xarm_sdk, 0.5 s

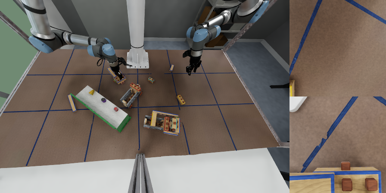R 290 -194 73, 1 2 -100, 80 60 2, 78. L 357 488 194, 24 27 -93, -45 88 14, 57. Camera 857 1 809, -41 7 -91, 6 100 5
right.set_servo_cartesian([290.2, -194.3, 72.7, 179.1, -0.4, 126.5])
right.set_gripper_position(751)
left.set_servo_cartesian([357.2, 487.7, 194.3, 171.7, 19.4, -155.9])
left.set_gripper_position(554)

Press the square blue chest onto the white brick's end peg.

right.set_servo_cartesian([290.3, -194.4, 72.8, 179.1, -0.4, 126.5])
right.set_gripper_position(362)
left.set_servo_cartesian([353.5, 450.5, 198.2, 171.4, 17.7, -170.9])
left.set_gripper_position(559)
